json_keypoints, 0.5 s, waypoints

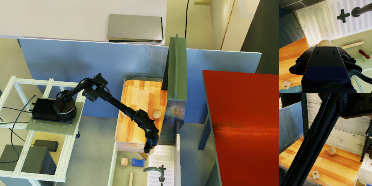R 406 -126 176, 4 -2 -100, -25 -97 1, 48. Camera 432 -733 1310, -7 62 -78, 99 12 0
{"arm": {"points": [401.5, -123.9, 295.7, 414.7, -93.0, 175.6, 397.5, -158.9, 176.1]}}

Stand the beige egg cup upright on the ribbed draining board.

{"arm": {"points": [442.2, -134.4, 251.6, 453.3, -108.3, 131.7, 437.3, -162.3, 131.6]}}
